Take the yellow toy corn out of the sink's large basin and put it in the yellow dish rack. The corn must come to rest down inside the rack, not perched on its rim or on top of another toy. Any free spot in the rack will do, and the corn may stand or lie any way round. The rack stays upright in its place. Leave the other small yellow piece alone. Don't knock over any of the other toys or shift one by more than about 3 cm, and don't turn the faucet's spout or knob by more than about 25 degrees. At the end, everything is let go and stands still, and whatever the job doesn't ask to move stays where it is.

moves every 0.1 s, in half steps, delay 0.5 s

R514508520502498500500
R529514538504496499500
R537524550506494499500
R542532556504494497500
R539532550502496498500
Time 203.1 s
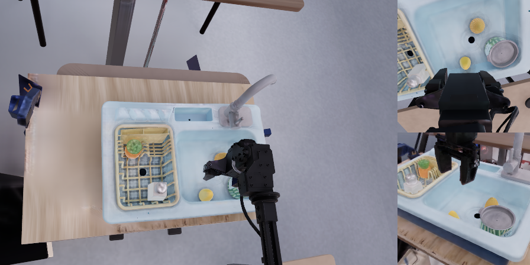C564 R564667287500600494401501517056

R528522532
R522522522502498500500
R520524523
R520524521502498498500
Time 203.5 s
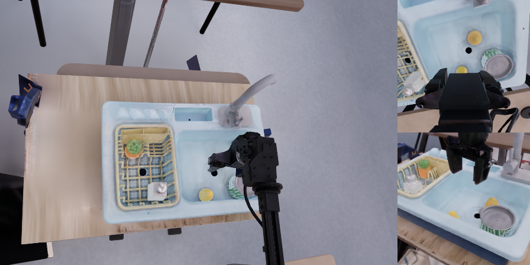C564 R568669294500600498401501511056

R517520517
R515516514
R512510508500500500500
R509512505
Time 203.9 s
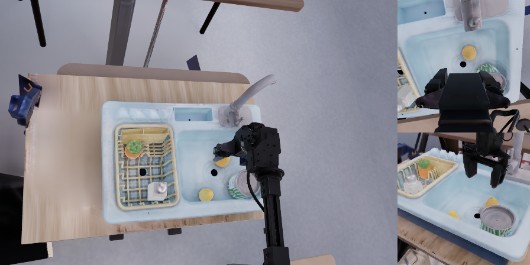C564 R572674301501600501400501508056

R508514501502498498500
R508518499
R508520497
R508516499
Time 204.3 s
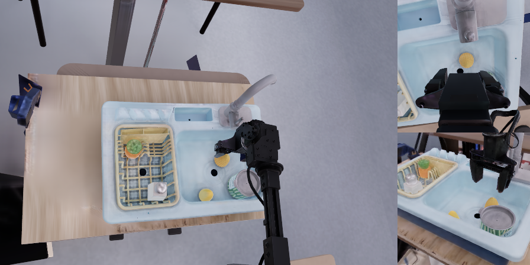C564 R574677304501600501400501507056

R506512499
R508508497
R508506499
R506506499
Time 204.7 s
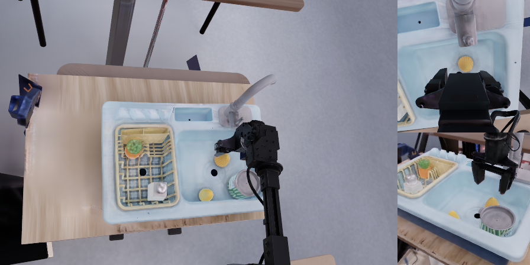C564 R574679305501600504400501506056

R506506499
R506504499
R504504499
hold
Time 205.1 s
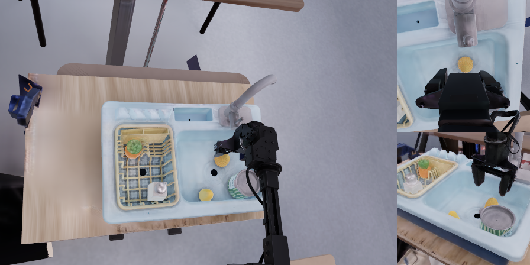C564 R574680305501600504400501506056

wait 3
R500520500
R500538502
R502554500
R502558498
R502542498
R500528498
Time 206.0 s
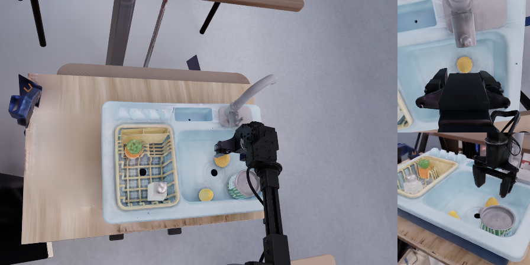C564 R575681305501600504400501506056

R500512500500500500460
R500504500500500500460
R500500500500500500460
R500500502500500500471
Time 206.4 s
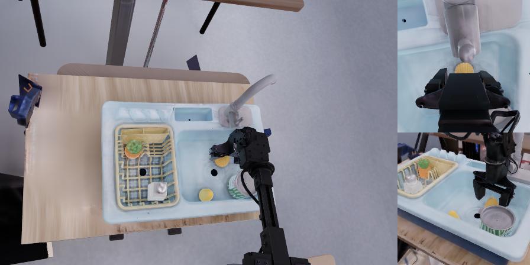C564 R575691305501600504400501507056

R500500500500500500472
R500500500502500500472
R500500500502500500472
R499476504
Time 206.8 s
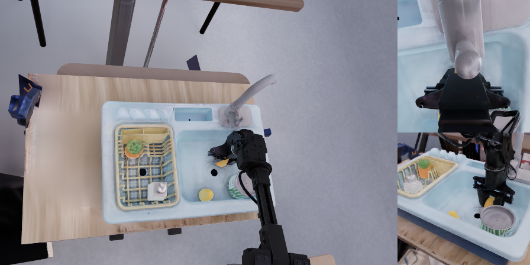C564 R575693305501600503400501507029

R495452507
R484428501498496500490
R471416497500494502490
R465426496504494501490
R456444494504494499490
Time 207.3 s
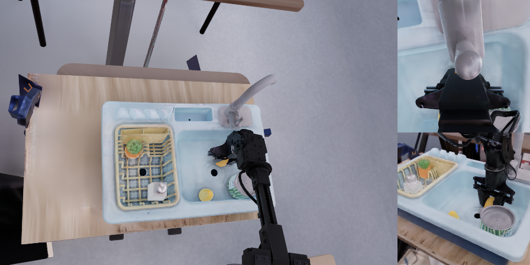C564 R575693305501600503400501507028

R469470495
R486484498
R496490499
R498492498
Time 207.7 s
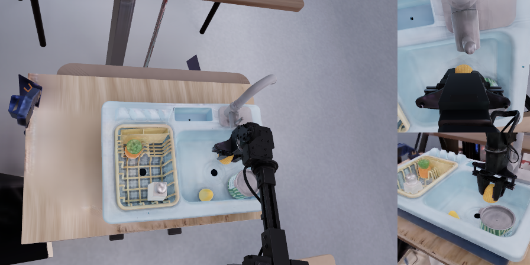C564 R574683304501600500400501505028

R498492498
R498492498
R498494498
R496494501
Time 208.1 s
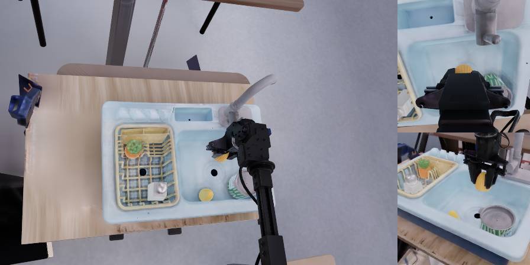C564 R569678304501600501400501502028

R498498500
hold
hold
hold
R479488494498498500490
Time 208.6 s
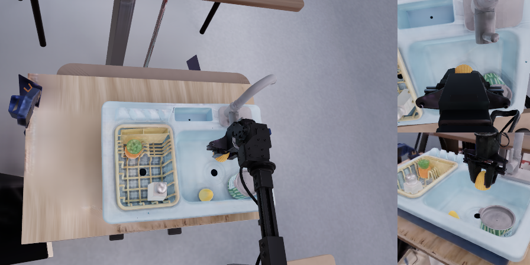C564 R569677304501600501400501502028

R455478488
R435476487500492502490
R427480487500490502490
R428484484500492500490
R426492485500490500490
R424498485500490502490
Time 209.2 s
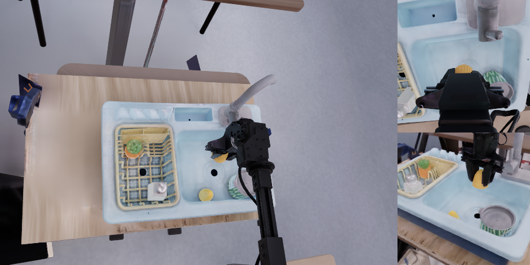C564 R566676303500600500400500503028

R426502483498490502490
R426508483498490500490
R426514483498492500490
R424518485498490500490
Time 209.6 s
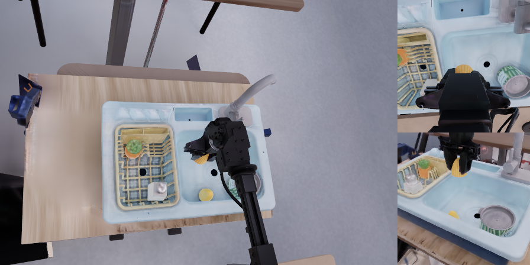C564 R553672300500600500400500499028

R437536487500490500490
R451556486498492500490
R463556488
R478542492
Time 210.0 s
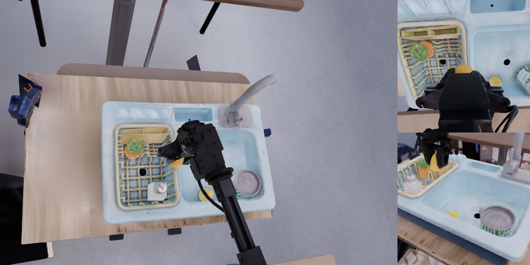C564 R539672297500600500400500495028

R489536496
R498538498
R502538498
R500532498
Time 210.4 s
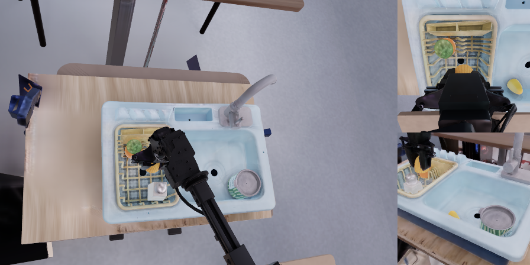C564 R528677294499600500400499490028

R500526500
R500522500
R502522500
R500524498
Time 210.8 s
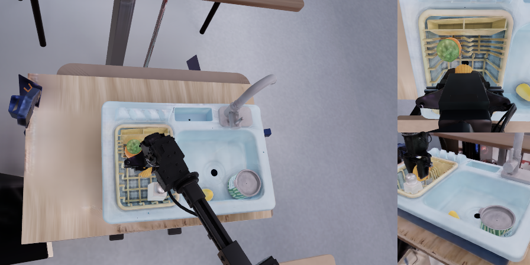C564 R526683293499600500401499490028

R502524498
R502522500
R500516500
R500512500
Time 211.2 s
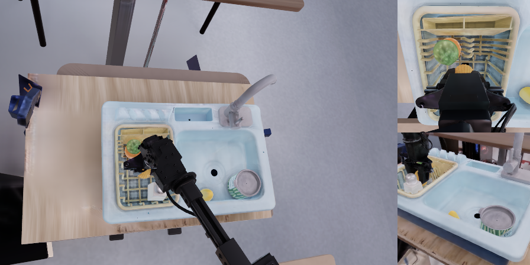C564 R526687293499600500401499490028

R500510500
R500508500
R500506500
hold
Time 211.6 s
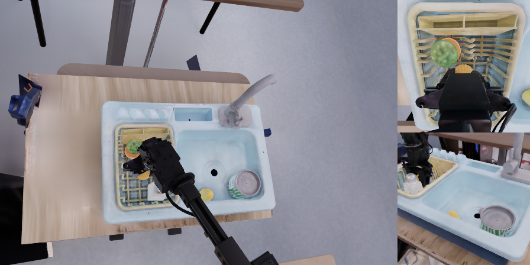C564 R526689293499600500401499490028

hold
hold
hold
hold
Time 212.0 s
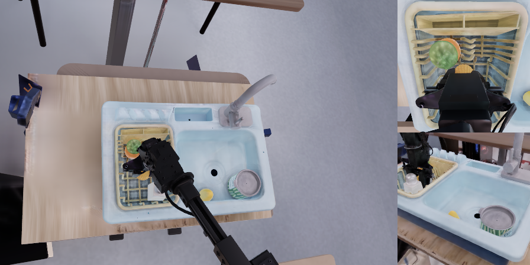C564 R526690293499600500401499490028

R500500500500500500528
R502500502500500500528
R500500500500498500522
R500500500500498500505
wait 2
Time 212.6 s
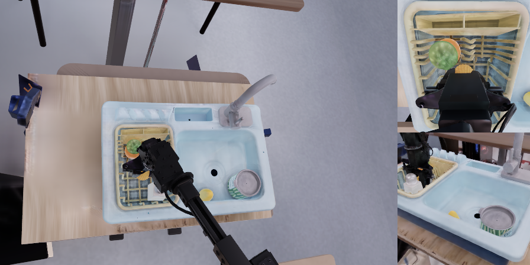C564 R526690293499600499401499490030

hold
R498474502
R495450505502500500500
R497428505
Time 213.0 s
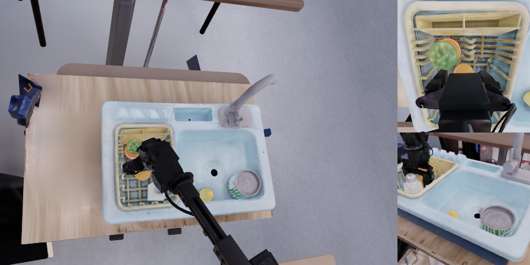C564 R526690293499600499401499490055

R498416500
R498412500
R498416500
R498450500
R498480498
R499494496
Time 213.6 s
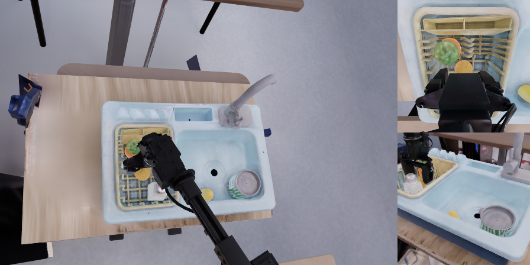C564 R526683294501600497401500490055

R499494496
R501494496
R501494496
R499494496
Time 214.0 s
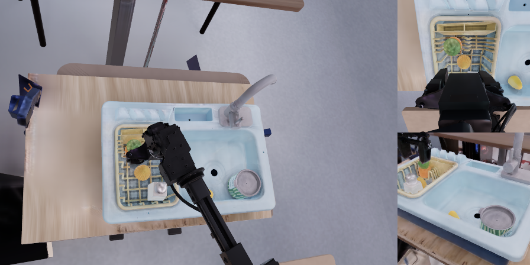C564 R526671294500600499401500490055

R500496498
hold
hold
hold
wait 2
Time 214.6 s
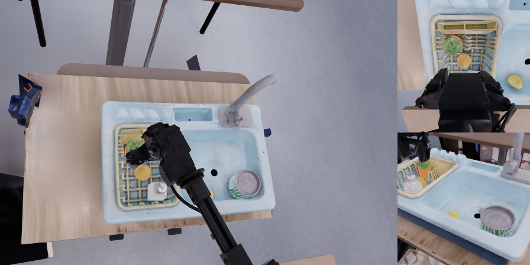C564 R525671294500600499401500489055

hold
hold
hold
hold
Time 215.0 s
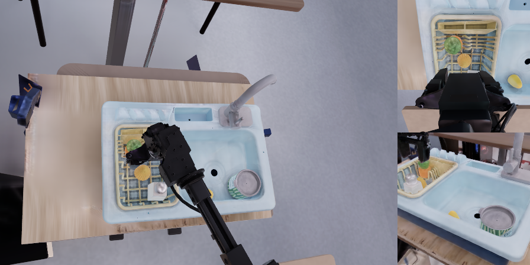C564 R525671294500600499401500489055

hold
hold
hold
hold
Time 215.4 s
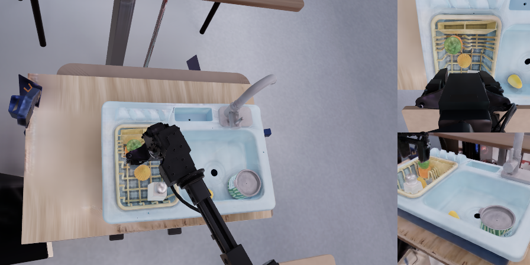C564 R525671294500600499401500489055

hold
hold
hold
hold
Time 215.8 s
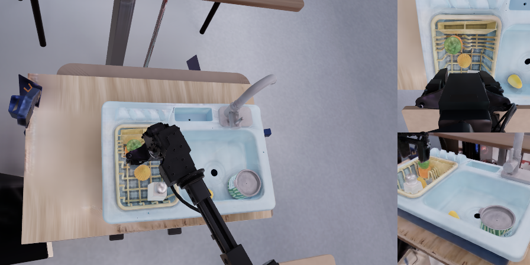C564 R525671294500600499401500489055

done
